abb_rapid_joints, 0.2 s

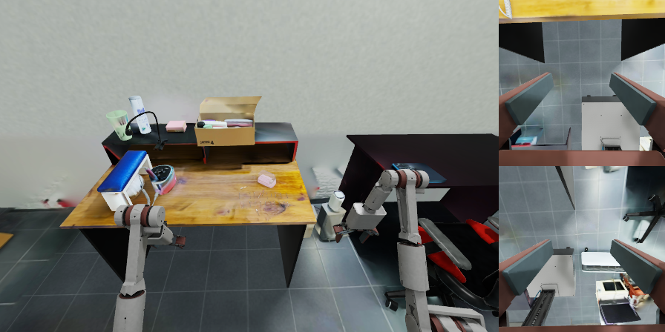R joints 129 -80 -88 -94 9 129 -1, 527 -367 127, 8 0 -100, -2 -100 0, 78. L joints -92 -115 112 -126 32 113 -1, 511 273 121, 34 0 -94, -1 -100 0, 78. Torso joints 624. Base. Head 0 37. Camera 109 -3 783, 80 -1 -61, 0 -100 1
T_ROB_R: MoveAbsJ [129.3,-80.0,-87.7,-93.6,8.6,128.9,-1.4], vmax, fine, tool0;
T_ROB_R: g_MoveTo 78.2;
T_ROB_L: MoveAbsJ [-91.9,-115.4,112.2,-125.5,32.4,113.3,-1.5], vmax, fine, tool0;
T_ROB_L: g_MoveTo 78.2;
Set_torso [624.3];
Set_base [0.0,0.0,0.0];
Set_head [0.0,37.4];

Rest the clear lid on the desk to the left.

Set_base [9.9,-1.8,-0.1];
